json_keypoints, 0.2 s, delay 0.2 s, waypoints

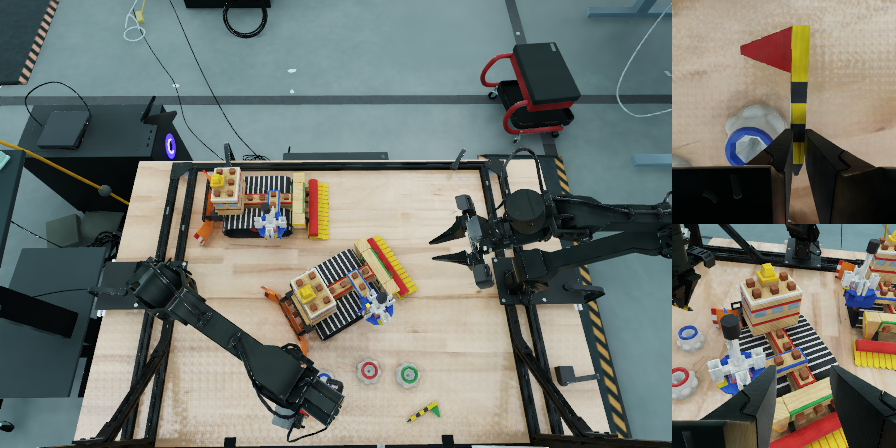R -8 -189 278, -5 88 -47, 99 9 5, 29. L -249 85 82, -5 -8 -100, 30 95 -9, 7. Camera -304 19 1016, 43 -1 -90, -1 -100 0
{"right": {"points": [-1.8, -294.2, 334.4, -32.7, -190.7, 276.6, 16.0, -186.3, 279.2]}, "left": {"points": [-242.6, 94.3, 201.1, -244.7, 97.9, 80.4, -253.0, 72.0, 82.8]}}

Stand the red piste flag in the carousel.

{"right": {"points": [-2.3, -292.2, 342.1, -25.4, -180.8, 297.0, 22.6, -181.3, 296.6]}, "left": {"points": [-188.3, 79.9, 271.0, -209.5, 43.4, 158.2, -206.2, 25.0, 165.3]}}
